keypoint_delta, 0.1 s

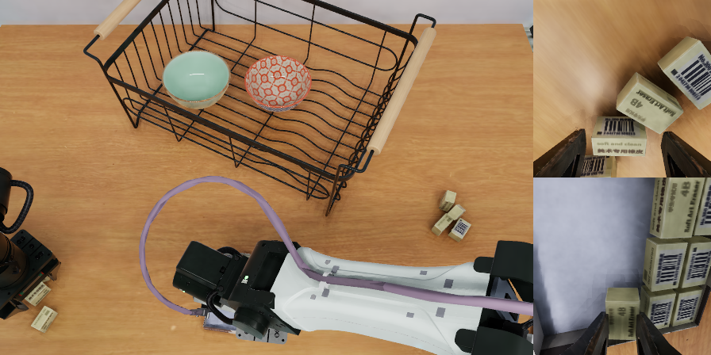R 1 691 187, 3 96 28, 11 -28 95, 19. L -343 698 202, 0 100 -2, 59 2 81, 52. Camera 721, 0 87 49, 100 0 0

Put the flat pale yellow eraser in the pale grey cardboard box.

R502500504502498504502503491 L500500500497500496503500504
